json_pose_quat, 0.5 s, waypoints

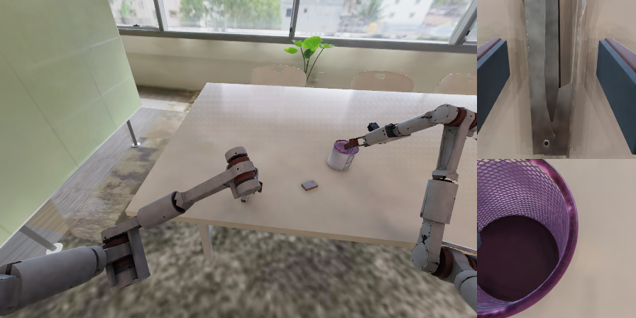R 759 -458 93, 63 13 -76, 20 -98 0, 77. L 601 -30 22, 48 -10 -87, -21 -98 0, 47. Base. Head 0 40. Camera 111 1 569, 77 -1 -64, -1 -100 0
{"right": {"position": [0.759, -0.458, 0.093], "rotation": [0.034, -0.934, -0.093, -0.343], "gripper": 0.077}, "left": {"position": [0.601, -0.030, 0.022], "rotation": [0.028, 0.962, -0.100, 0.254], "gripper": 0.047}, "base": [0.000, 0.000, 0.000], "head": [0.000, 0.701]}

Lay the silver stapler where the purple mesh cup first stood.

{"right": {"position": [0.759, -0.458, 0.092], "rotation": [0.035, -0.934, -0.093, -0.342], "gripper": 0.078}, "left": {"position": [0.603, -0.028, 0.022], "rotation": [0.026, 0.961, -0.103, 0.257], "gripper": 0.000}, "head": [0.000, 0.699]}
